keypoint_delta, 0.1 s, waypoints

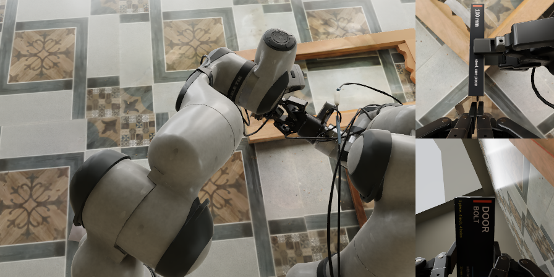R 210 992 534, -81 -1 58, -22 93 -30, 49. L 161 954 477, 2 100 0, 80 -2 -60, 6. Camera 1192, 1 92 39, 100 -1 0

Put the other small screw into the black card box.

R500500500502506502498494498 L489478489499500499492499504
